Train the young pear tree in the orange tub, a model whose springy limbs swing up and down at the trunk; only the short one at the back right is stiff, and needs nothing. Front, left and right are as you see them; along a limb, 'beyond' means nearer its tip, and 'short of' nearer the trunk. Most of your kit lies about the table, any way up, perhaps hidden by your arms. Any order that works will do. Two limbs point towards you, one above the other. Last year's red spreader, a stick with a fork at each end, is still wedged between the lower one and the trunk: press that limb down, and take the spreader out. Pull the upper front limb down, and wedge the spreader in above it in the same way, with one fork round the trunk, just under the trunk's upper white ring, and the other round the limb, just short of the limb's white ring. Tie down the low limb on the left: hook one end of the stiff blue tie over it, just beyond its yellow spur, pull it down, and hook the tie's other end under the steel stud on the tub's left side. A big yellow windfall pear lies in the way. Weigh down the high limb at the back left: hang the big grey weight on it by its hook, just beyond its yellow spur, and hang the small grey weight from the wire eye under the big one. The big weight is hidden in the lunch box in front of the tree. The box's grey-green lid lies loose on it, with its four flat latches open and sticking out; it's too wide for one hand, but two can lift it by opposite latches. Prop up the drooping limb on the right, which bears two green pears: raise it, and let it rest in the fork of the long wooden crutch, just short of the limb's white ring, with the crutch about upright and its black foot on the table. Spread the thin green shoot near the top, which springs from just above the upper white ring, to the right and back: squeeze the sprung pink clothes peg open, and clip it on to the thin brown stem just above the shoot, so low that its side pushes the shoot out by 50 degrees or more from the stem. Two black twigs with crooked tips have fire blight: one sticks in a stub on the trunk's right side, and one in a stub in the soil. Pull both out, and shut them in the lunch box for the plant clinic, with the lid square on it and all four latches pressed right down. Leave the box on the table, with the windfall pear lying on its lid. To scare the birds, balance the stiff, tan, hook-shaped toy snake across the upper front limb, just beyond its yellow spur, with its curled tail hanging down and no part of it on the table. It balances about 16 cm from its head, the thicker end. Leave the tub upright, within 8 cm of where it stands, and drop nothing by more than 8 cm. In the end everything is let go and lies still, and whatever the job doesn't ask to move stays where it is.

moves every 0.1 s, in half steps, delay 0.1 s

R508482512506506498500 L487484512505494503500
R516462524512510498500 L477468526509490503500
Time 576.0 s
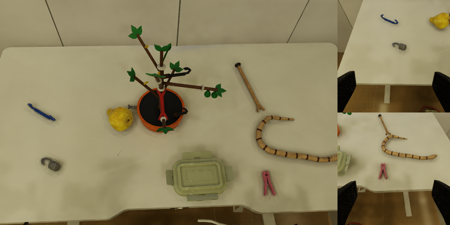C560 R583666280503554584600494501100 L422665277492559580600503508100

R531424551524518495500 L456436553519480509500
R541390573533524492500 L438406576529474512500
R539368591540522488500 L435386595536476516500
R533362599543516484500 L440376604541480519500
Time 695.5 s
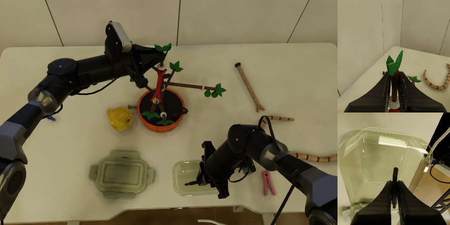C560 R528706313468594489524497403007 L500645373588516545546498411009

R500522506502502499500
R502510506
R501504504500502500517
R501502504502502499517
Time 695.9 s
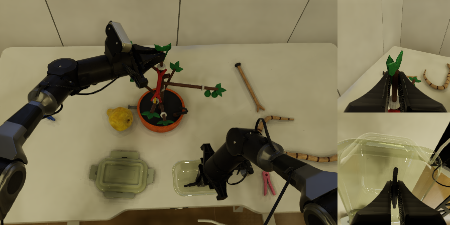C560 R528708314468594489524497403012 L500645373588516545546498411009

R501502504502502499511
R501500504
R500500506
R502500506
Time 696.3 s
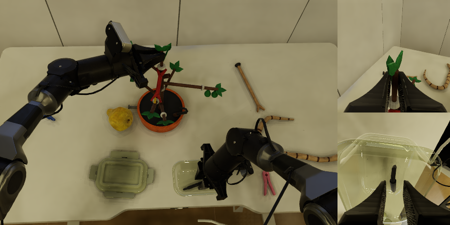C560 R528708314468594489523497403022 L500645373588516545546498411009

R500482506504500501500
R500464506
R499434504
R501410502
R502418499
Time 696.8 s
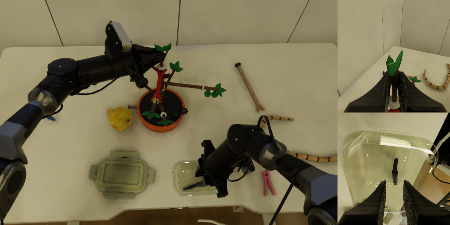C560 R527700315468594491523498403022 L500645373588516545546498411009

R503434497
R509460514515498502500
R514476533528496504500
R519470567556488504500
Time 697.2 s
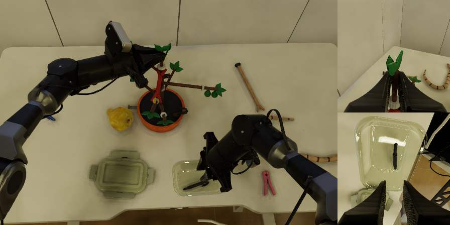C560 R528692315467594493524501403022 L500645373588516545546498411009

R523462593578482503500
R521450607594476498500
R516442606599470494500
R513440596598466486505
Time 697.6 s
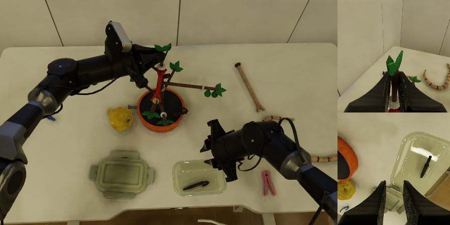C560 R530687328465590525533537413022 L500645373588516545546498411009

R510440587599464482505
R506450574595464475505
R501460565592462472500
R498474549577466470500
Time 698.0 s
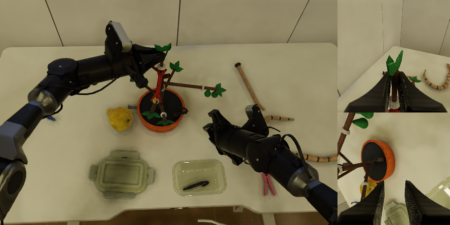C560 R532680341465573559551568447027 L500645373588516545546498411009

R496484535564468472500
R495492525554474473500
R496498522549476474500
R490520528556470466506
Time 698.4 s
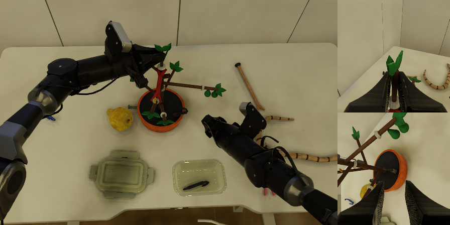C560 R531679347463556574569570481027 L500645373588516545546498411009

R481540533565464459506
R460566540573456452500
R445578546576452454500
R445560538563460466500
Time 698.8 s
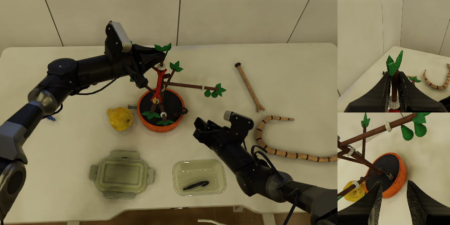C560 R527689352457541581583554516032 L500645373588516545546498411009

R450538528550470478500
R469504520533484492500
R483486514522492497500
R494480506513496500500
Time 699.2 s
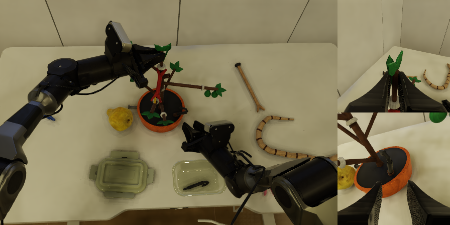C560 R520699356449531581584538539032 L500645373588516545546498411009

R497480505511498501500
R497482503509498501500
R497482505509498501500
R497482505509498501500
R497482505509498501500
R497482503509498501500
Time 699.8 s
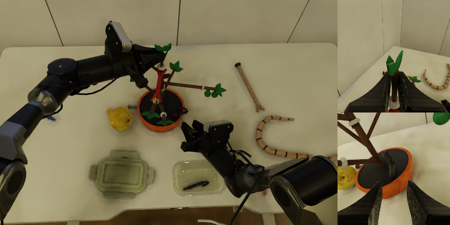C560 R519698356449530580584537540032 L500645373588516545546498411009

R497484503509498501500
R499486503509498501500
R499486503506498500500
R501488504
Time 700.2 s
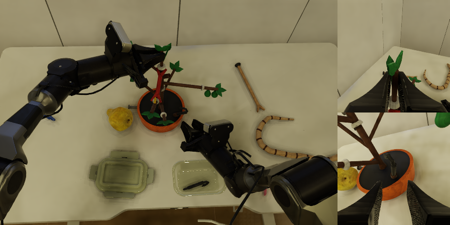C560 R519698356448528580583537541032 L500645373588516545546498411009

R501490504
R501490504
R504490505
R504490505
R503490503
R503490503
R504490505
R503490503
R503490503
R504490505
R503490503
R503490503
R504496511504504499500
R503502518502506499500
R496504528
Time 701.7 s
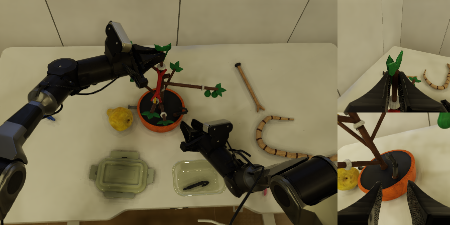C560 R518697356447528580583537542032 L500645373588516545546498411009

R492508534
R490508535
R489508531
R488508529500504500500
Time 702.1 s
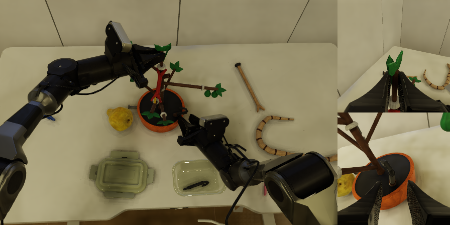C560 R517699361448527581584536541032 L500645373588516545546498411009

R487506527
R490504522
R495502516501502502500
R497498509503500501500
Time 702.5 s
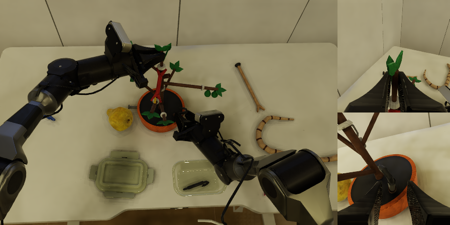C560 R514700365449528581584537540032 L500645373588516545546498411009

R497494505504498501500
R499492503504500501494
R499492503504500501494
R499490503504500501488
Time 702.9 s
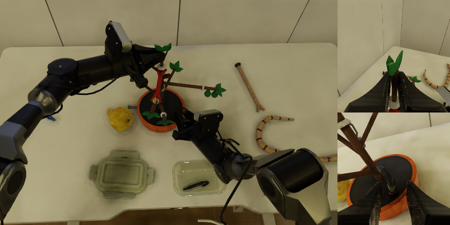C560 R514701365449528581584537540028 L500645373588516545546498411009

R501492504504500501488
R499490504504500501488
R499490504504500501489
R499490503504500501491
